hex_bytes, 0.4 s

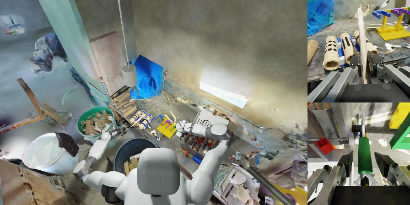R 344 1183 687, 32 83 45, -81 0 58, 45. L -221 1208 736, 72 36 60, 64 0 -77, 15. Camera 1335, 1 74 67, 100 -1 0

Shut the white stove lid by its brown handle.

82B7DF50B8007F78058AC64AC30ADEA2F5A4702FFF
